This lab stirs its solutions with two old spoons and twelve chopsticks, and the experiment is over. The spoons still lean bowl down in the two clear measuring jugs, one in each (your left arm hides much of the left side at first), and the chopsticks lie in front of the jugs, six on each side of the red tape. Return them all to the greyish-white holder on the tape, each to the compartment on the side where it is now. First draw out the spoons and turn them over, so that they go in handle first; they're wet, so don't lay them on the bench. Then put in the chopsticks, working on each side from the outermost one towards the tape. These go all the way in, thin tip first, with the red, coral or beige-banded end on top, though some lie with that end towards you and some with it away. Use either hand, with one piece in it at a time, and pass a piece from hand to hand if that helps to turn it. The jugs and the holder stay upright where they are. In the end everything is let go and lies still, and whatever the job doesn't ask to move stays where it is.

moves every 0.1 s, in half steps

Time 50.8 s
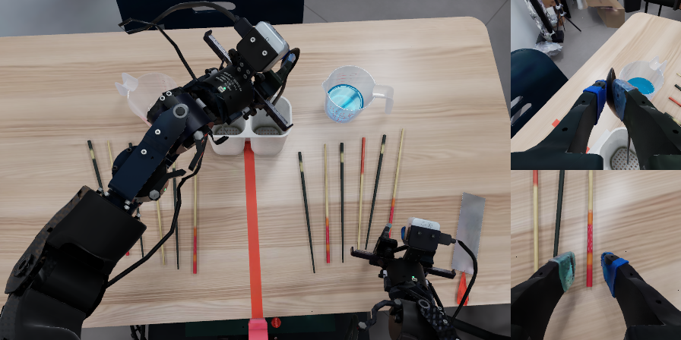C574 R564680275517564575598500478022e573611199 L513624329568532566565515425006e449607249

R498510500 L492570498498500494495
R500508498 L492570496
R498508500 L496568492496502496495
R498508502e484510495 L496568494498502494495
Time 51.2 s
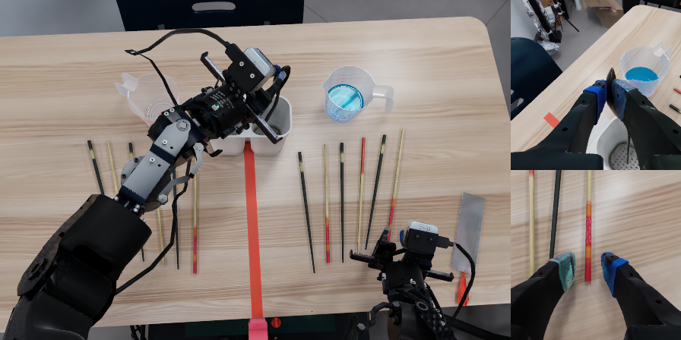C574 R564682274517565574598499479022e572611199 L511637329569530566565513425006e451609248

R498508502e482510495 L494566496496500496495
R500510500 L498566494
R502514498 L500564494498500496495
R500514500 L502550494
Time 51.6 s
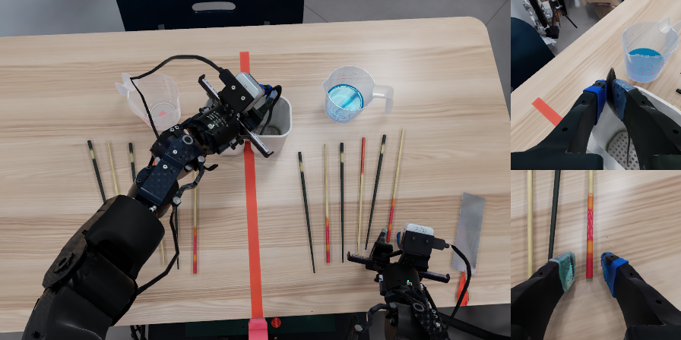C574 R563684274517565574598499478022e569613198 L508651328569530566566510426006e457609249

R500512504 L506530494
R498510504 L510506499500502498521
R498510502 L508502498500502500521
R498506502 L506500500500502500516
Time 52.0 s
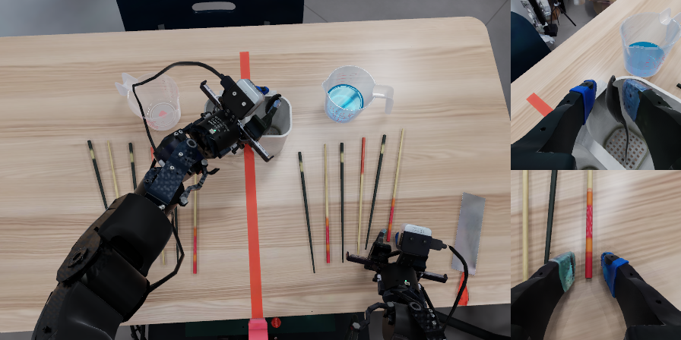C574 R563686274517565574598499478022e568614199 L509653328570530565566510425024e460609250

R500506502 L506500500
R500504502500500500478 L496492492
R500504500500502500478 L491482483
R500504498500502500490 L471476476500496498494
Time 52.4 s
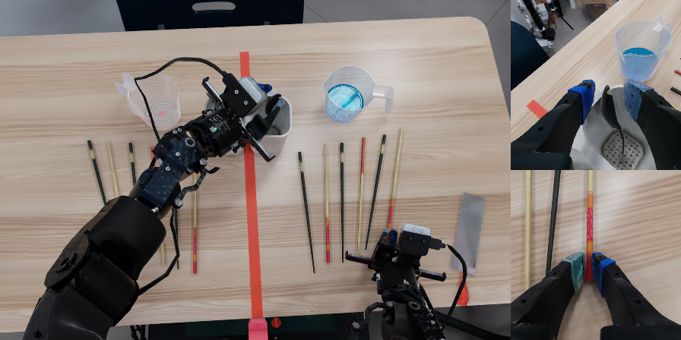C574 R563686275517564575598500478005e568614199 L509649326571529564564511424025e456610248

R500506498 L457486473496494500494
R500506498498500500496 L459488474496496500500
R502506498 L469492482
R502502496 L475496486496494500500
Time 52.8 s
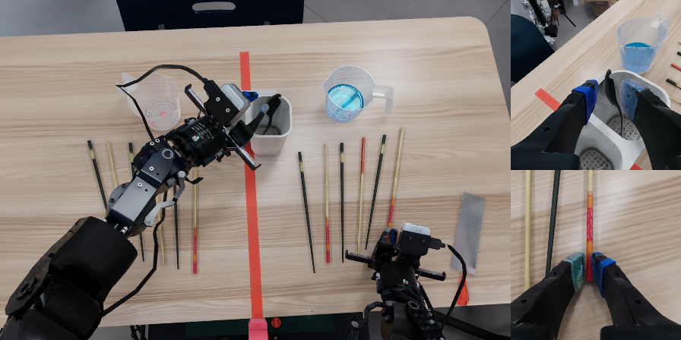C574 R563686275517563576598500478005e568614199 L504647322570530565565510425020e446612242

R504498496498500498496 L477498491494492500500
R504496500 L481500491496492500500
R502492504502498498496 L482500491496494500500
R502490504 L484500491496494500500e481496491
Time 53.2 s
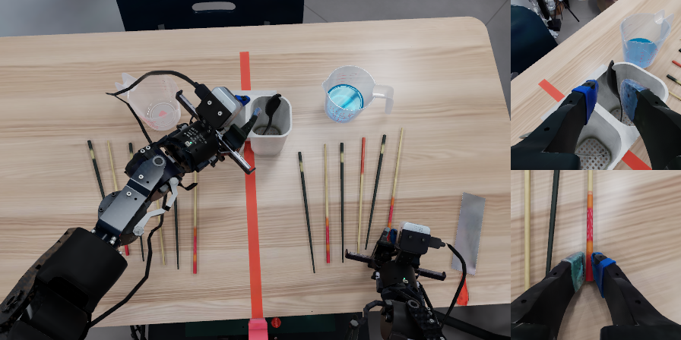C574 R563686275517564575597500478005e568614199 L501646320567532567568508427020e444612240

R504488502 L482500493496494500500
R504488504504498496496 L484502491496496502500
R504490504 L488500495
R504490506 L494502498
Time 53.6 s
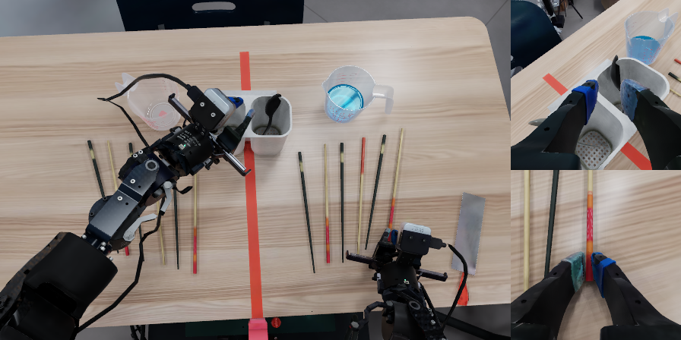C574 R563685275517564575598499478005e568614199 L498646319565533568570507429020e441612238

R502492506 L496502500
R502492506
R502492506
R502494504
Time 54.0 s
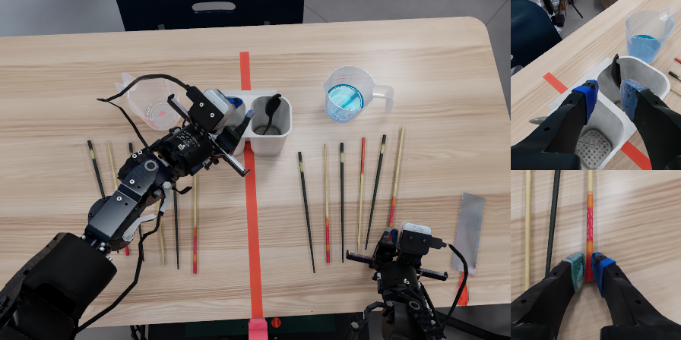C574 R563685275518563575598498479005e568614199 L498646319565533568570507429020e440612238

R502496502
hold
hold
R515476511507494490496 L479500491494492500500
R529454520513488481496 L459498480488484501500
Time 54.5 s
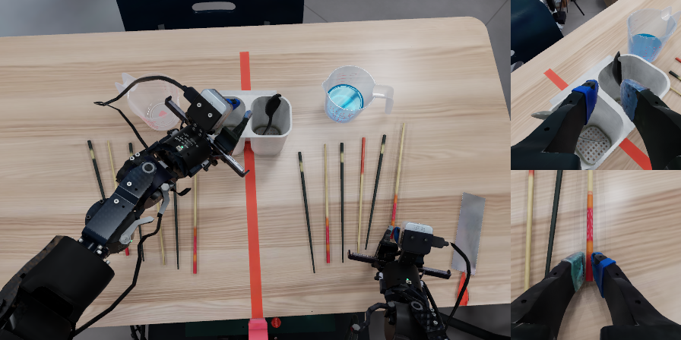C574 R564683276517562577598497480005e569613199 L497646319564534569572506431020e440612237

R538442528520482473496 L445500475484480501500
R540444530522480471496 L443504475484482501500
R532448532520480471496 L443506479486482503500
R524450531518478471496 L443508481486480503500
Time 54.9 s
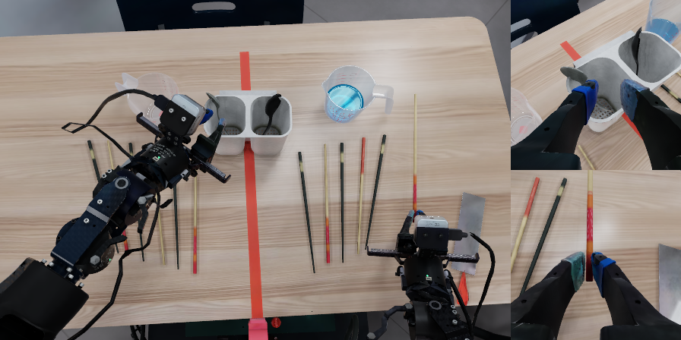C574 R571671282516545588597477493005e575609200 L485646314552543574582499443020e433610230

R514452533518476471496 L445510485484480501500
R506454534518476471496 L447514487484482503500
R498462534516474473496 L446518491486482503500
R496462538516474473496 L448520493486482503500
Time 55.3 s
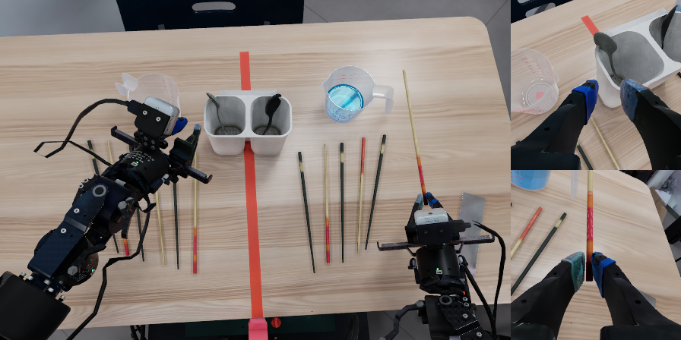C574 R572662288508532595591459506005e579607203 L474649312541552575589495455020e429609227

R492464538514474473496e507498516 L448524493484480503500
R488464537514474473496e507498516 L450524495484480501500
R488466537516474473496 L452526495486482501500
R486466537516474473496 L452528497486482503500
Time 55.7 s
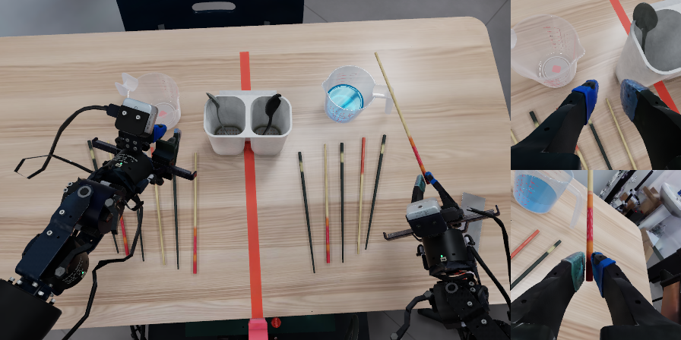C574 R569655295495521598579441517005e581606206 L465653311531560574594491467020e428609225

R482468535514474473496 L450532497484482503500
R480468535514472473496 L454530497486482503500
R480468535514472473496 L456528497486482503500
R480468537512472473496 L458526498488482503500
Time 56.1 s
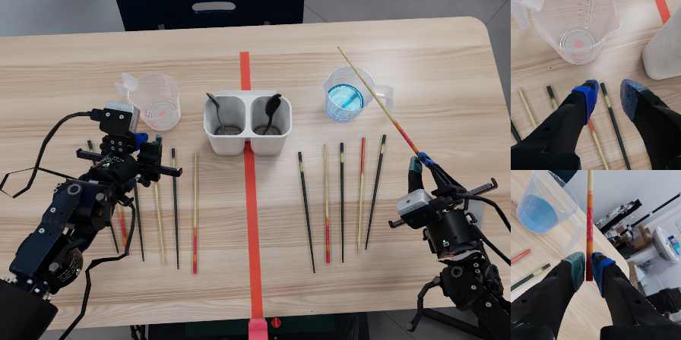C574 R564649301479515597561425525005e583604212 L456659310521568570598491480020e428609225

R480468537512474473496 L460524500488484501500
R480466537514474471496 L464524500488484501500
R478468535514472473496 L466524498488484501500
R476468533514472473496 L470520500490486501500
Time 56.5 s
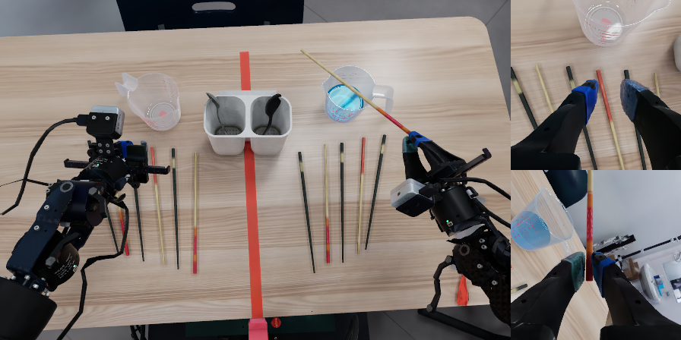C574 R559643308462512592540413528005e584603218 L449665309512575565599491492020e428609226

R478468533514474473496 L470518500490486501500
R476466533514474473496 L472518500490486501500
R478466535514474473496 L472516500492488502500
R476464533514474473496 L474516500492488502500
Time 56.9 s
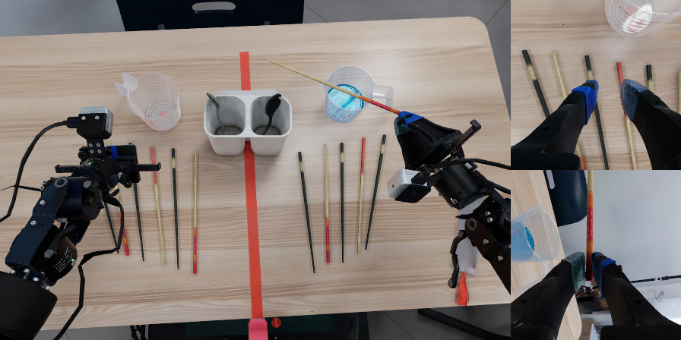C574 R553637313447513584517405526005e585601224 L443669308505579561600492501020e429609227

R476464533514474473496 L474516500492488502500
R476464531514472473496 L478514501492490500500
R478464531514474473496 L478514499492490500500
R476462531514474473496 L478512499494488502500
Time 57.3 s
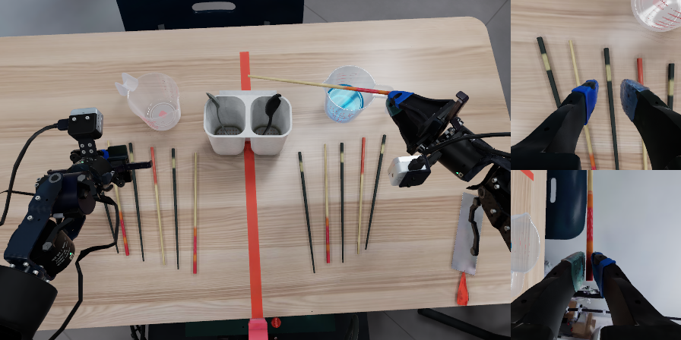C574 R548631318435519573493402518005e584599230 L437672307500583556599494509020e430609228

R474462531514474473496 L478512499494488502500
R474462531516474473496 L480512499494490500500
R472462528516474473496 L480512501494492500500
R468462526514474475496 L482512501494492502500
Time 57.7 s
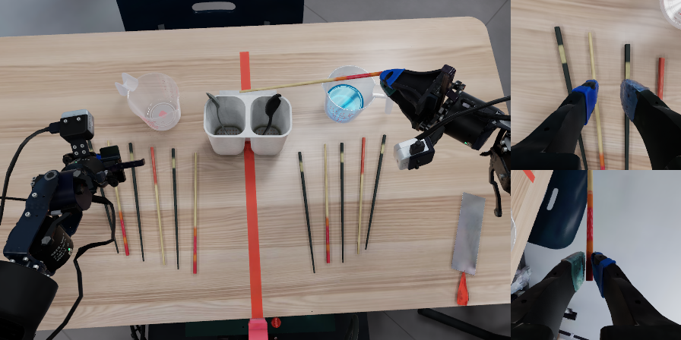C574 R543625322426527562470405506005e583596238 L433675306495585552599495517020e431609230

R468460526514474475496 L484510499494492502500
R466460526514474473496 L486510499494492500500
R467458524514474473496 L484510499494492500500
R465458524514474475496 L486510499494492502500
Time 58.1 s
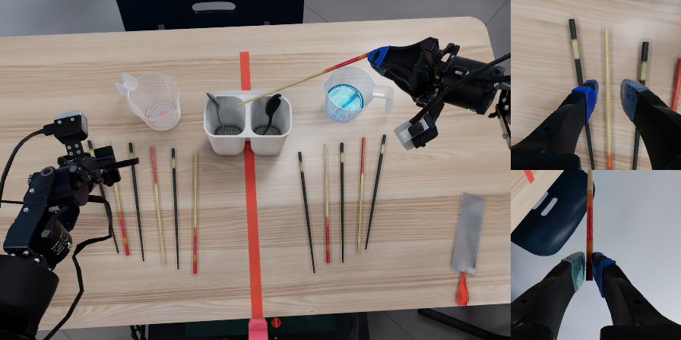C574 R538619326422538550451413491005e580592246 L429677306492588548597497522020e431609231

R467460522514474473496 L488508499496492502500
R465462522514474473496 L488506499496494500500
R463460520516474473496 L488508499494494500500
R463462520516474473496 L486506499494492502500
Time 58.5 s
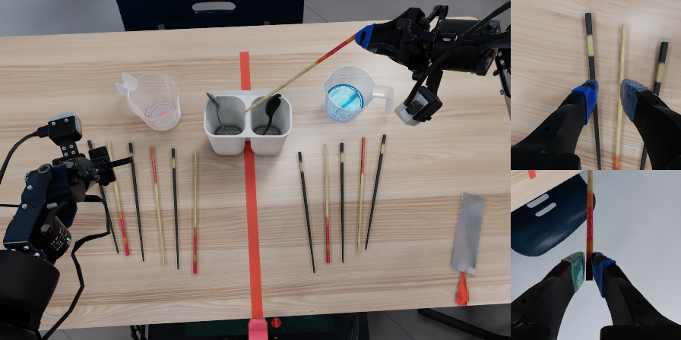C574 R532614329424550540438426474005e576587254 L426678305489589544596498527020e432609233

R463464518514474473496 L492506502496494500500
R463468516514476473496 L492506500496496500500
R473476510509484484496 L494504500
R475480509507486484496 L496502502498498500500
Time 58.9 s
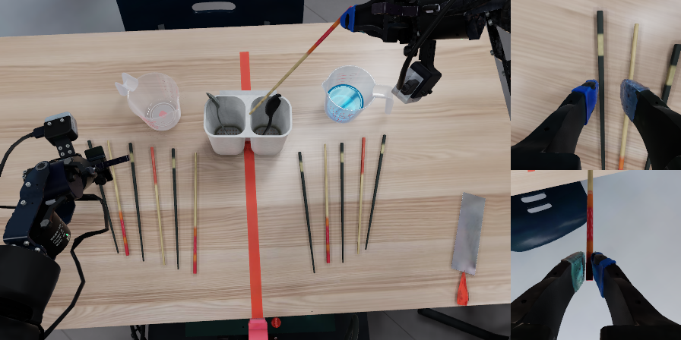C574 R527609331427560534431439461005e571582260 L424679304487590541595500531020e433609234

R479486509507486482496 L496504502
R473480508509484482496e481462521 L496504500498498500500
R482486505507490490496e489468513
R490490505505492488496 L500502502500498500500
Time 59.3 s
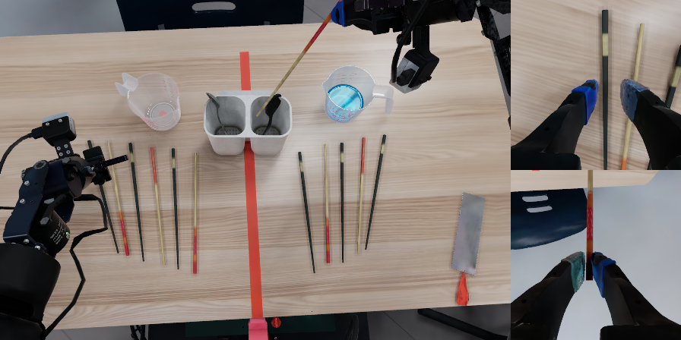C574 R524608332431566530429448453005e568577263 L423680304487591540595500532020e433609235

R488490505505490488496 L498504502
R482488507507488486496 L498504500498498500500
R480488507507488486496 L496502502
R484490505505490488496 L498500504500498500500
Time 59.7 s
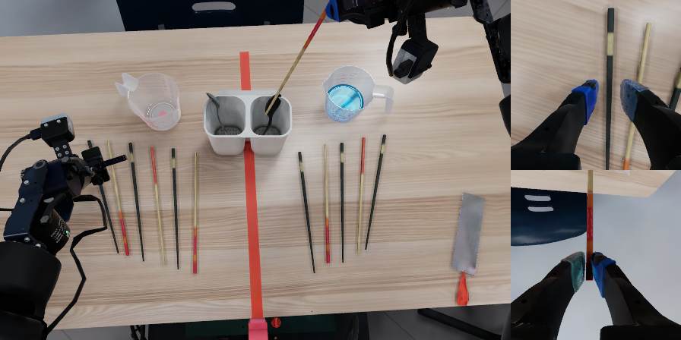C574 R522606333435571528428456446005e565574265 L422681303486591539594501533020e434609235

R488490503504496496496
R494494502 L504500502
hold
hold
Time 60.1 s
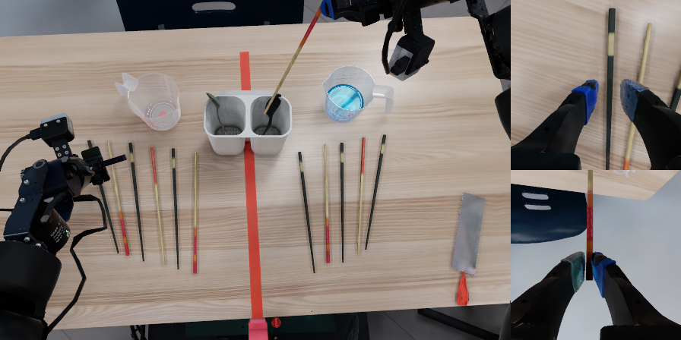C574 R521605333436571527429458444005e564574265 L422681304486591539594500534020e434609235

hold
hold
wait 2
R498514500 L500506502
R498528498 L500512502
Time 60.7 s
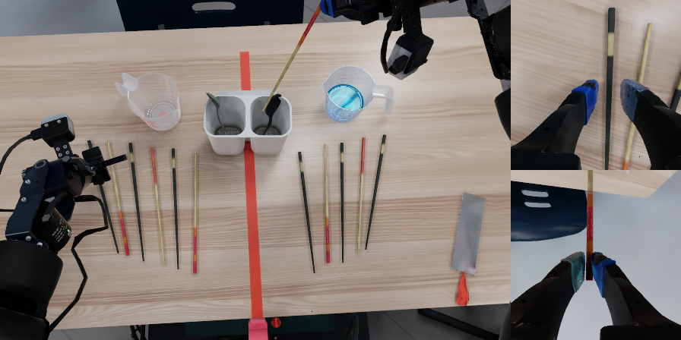C574 R520606334435571529429458444005e564574265 L422681304486591538594500534020e434609236

R496552494498498498496 L500518502
R496574492 L500522502
R496566492 L500518502
R496566492 L502514502
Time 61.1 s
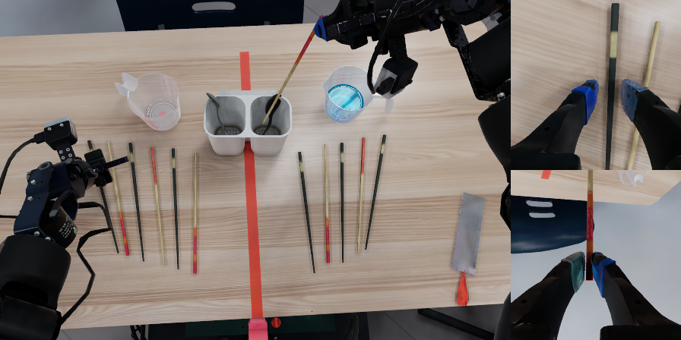C574 R521617333436571529428458444005e564579265 L422685304486591539594500535020e437609238

R494570494 L502510502
R492566492498498498496 L500508502
R491564489 L500506500
R490560491 L500506498
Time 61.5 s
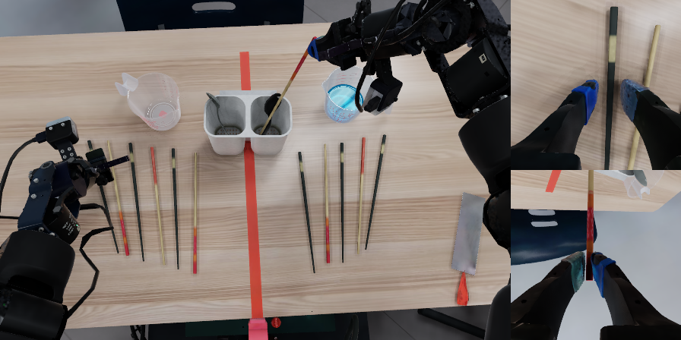C574 R519628332436571528429458443005e562583264 L422686305486591539594499535020e438609240

R494548494 L502506498498502502480
R498534494 L502504498498502502480
R500516498498500496518 L502504498498502500492
R502508500498500498518 L500504498
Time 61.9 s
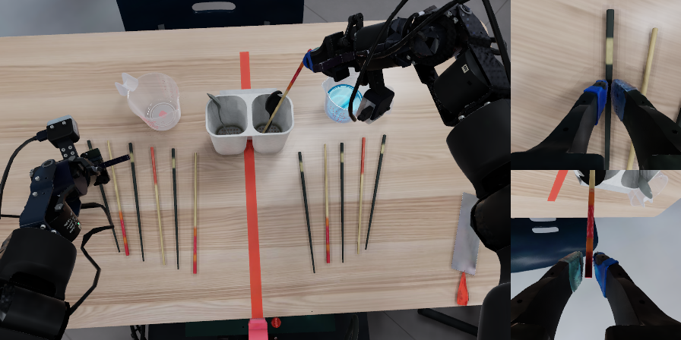C574 R519634332436572528428459444014e560585264 L422686305486591539594500535005e439609240

R500506498498500500513 L502494500502500500500
R496504498 L506482504504502500500
R500494494 L517460515512502499496
R510486493 L517444523518500499496
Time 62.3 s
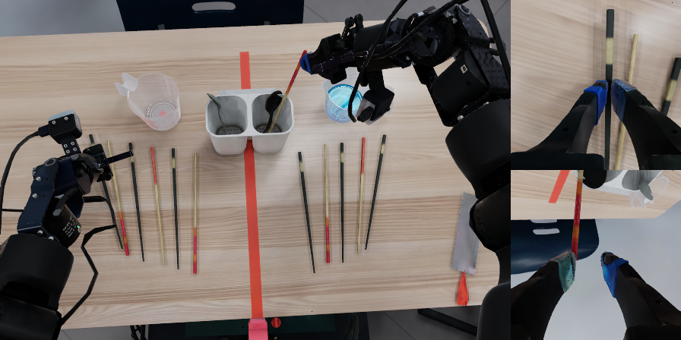C574 R519634331436572527429458443022e561585264 L425681308486589544594498534005e436610237

R510486495 L513462517512502499496
R528486496498510502500 L515464513514502499496
R539482490496518504500 L523452519518500499496
R539484490496514504500 L523456519518502499496
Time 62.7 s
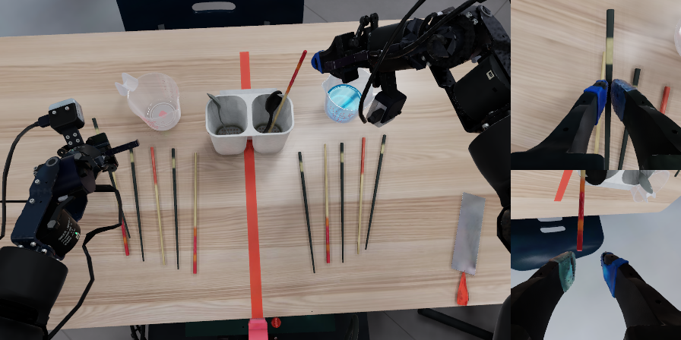C574 R524631330437572530426457449022e567585261 L430672312487583554595494532005e433610233

R543502488494520504500 L521454521520502499496
R545512489492530506500 L523448519522502499496
R539514490494524504500 L521456517518502499496
R539518490492526504500 L523456515518500499496
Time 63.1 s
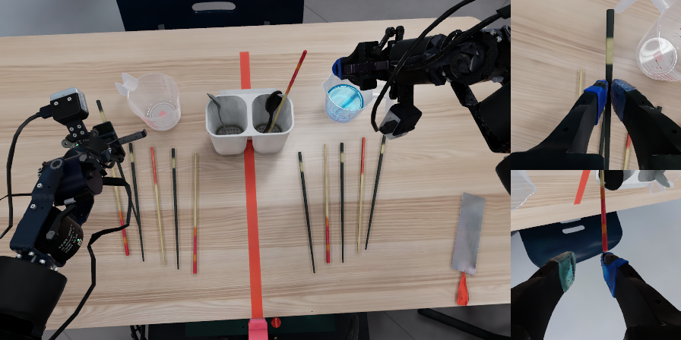C574 R532633328441572536419453465022e573586256 L435663315488576564595489530005e432610230

R537520490492532508500 L527446518522500499496
R529518490494524506500 L523454515518502499496
R531524488492526504500 L521456513518502501496
R533526490492534506500 L525446515522500501496
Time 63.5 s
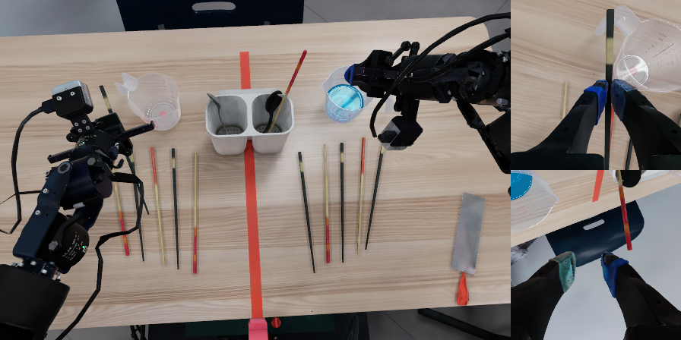C574 R537637327447572544416448484022e577587252 L440654318489567574595485528005e432611229

R525522491494522504500 L521458513518502499496
R525524489492524504500 L519460511516502499496e513514491
R525526491492534508500 L525452514520502499496e517516491
R525528487487536509500 L537444516522502497496
